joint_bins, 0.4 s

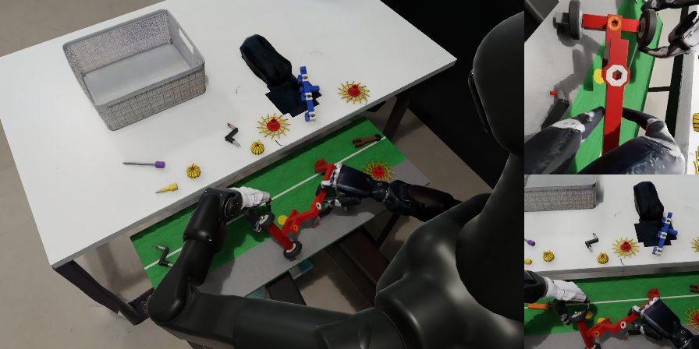R joints -12 -20 36 11 -60 -15 -22, 373 -32 -29, 32 72 -62, 59 35 72, 16, tips 1 92 166, -1 129 182, -14 93 121, -32 100 124, -51 106 119. L joints -44 39 -55 7 21 -8 -42, 384 126 -36, -41 -8 -91, 61 -76 -21, 55, tips -4 88 165, -5 160 169, 12 111 112, 28 109 113, 48 110 110. Camera -14 345 882, 48 -26 -84, -47 -88 0

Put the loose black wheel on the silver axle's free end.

128 127 128 129 129 127 127 0 128 128 128 128 128 128 128 128 128 128 128 128 128 128 128 129 128 128 127 129 129 128 43 128 128 128 128 128 128 128 128 128 128 128 128 128 128 128
